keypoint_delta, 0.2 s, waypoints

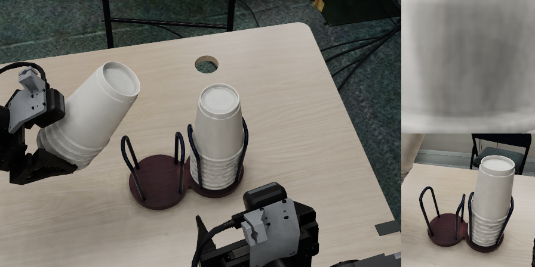R 45 564 263, -34 28 90, 93 -1 35, 94. L -201 640 411, 75 64 14, 21 -2 -98, 88. Camera 819, 0 83 56, 100 0 0

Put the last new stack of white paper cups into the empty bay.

R500500499495499498504500501 L543509503544414518544410510
